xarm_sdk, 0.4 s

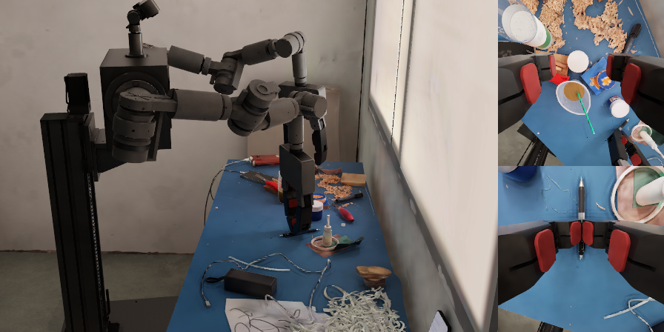R 488 -53 12, 6 4 -100, 19 -98 -2, 3. L 591 275 156, 13 9 -99, 66 -75 2, 106. Camera 76 -1767 884, 13 93 -34, 99 -14 0
right.set_servo_cartesian([488.0, -53.2, 12.5, -178.6, -3.5, 11.1])
right.set_gripper_position(28)
left.set_servo_cartesian([590.9, 275.0, 156.4, 179.1, -9.1, 41.4])
left.set_gripper_position(849)

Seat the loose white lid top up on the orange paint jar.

right.set_servo_cartesian([487.9, -52.9, 12.5, -178.5, -3.5, 11.1])
right.set_gripper_position(80)
left.set_servo_cartesian([588.9, 277.3, 152.8, 179.3, -8.8, 41.6])
left.set_gripper_position(847)
